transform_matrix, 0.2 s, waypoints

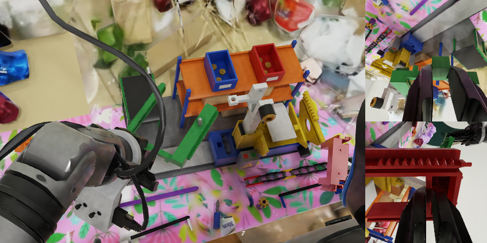R 147 -146 161, 42 89 -19, -23 31 92, 5. L 226 133 176, 24 -43 -87, 72 68 -13, 16. Camera 20 194 715, 40 -21 -89, -28 -95 10
right matrix: -0.878 -0.235 0.416 0.147 0.340 0.307 0.889 -0.146 -0.336 0.922 -0.190 0.161; gripper: 0.005
left matrix: -0.650 0.719 0.244 0.226 0.593 0.682 -0.429 0.133 -0.475 -0.134 -0.870 0.176; gripper: 0.016

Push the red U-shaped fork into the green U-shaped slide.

right matrix: -0.881 -0.222 0.419 0.146 0.340 0.320 0.884 -0.149 -0.330 0.921 -0.207 0.159; gripper: 0.000
left matrix: -0.581 0.788 0.205 0.215 0.657 0.602 -0.454 0.123 -0.481 -0.129 -0.867 0.184; gripper: 0.001
